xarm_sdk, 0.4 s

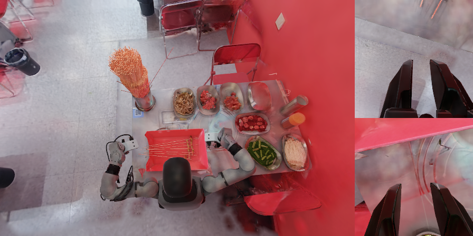R 227 -227 153, -11 12 -99, 97 -19 -13, 30. L 213 301 167, 8 -4 -100, -95 -30 -7, 18. Camera 32 9 1161, 35 -1 -94, -5 -100 -1
right.set_servo_cartesian([226.6, -227.3, 153.3, -172.5, -5.7, 78.2])
right.set_gripper_position(308)
left.set_servo_cartesian([212.5, 301.3, 167.5, -176.2, -3.5, -72.9])
left.set_gripper_position(186)

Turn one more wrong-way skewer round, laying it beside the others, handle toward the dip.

right.set_servo_cartesian([225.6, -231.1, 150.8, -172.2, -5.2, 77.7])
left.set_servo_cartesian([212.4, 301.1, 167.3, -176.2, -3.6, -72.9])
left.set_gripper_position(190)
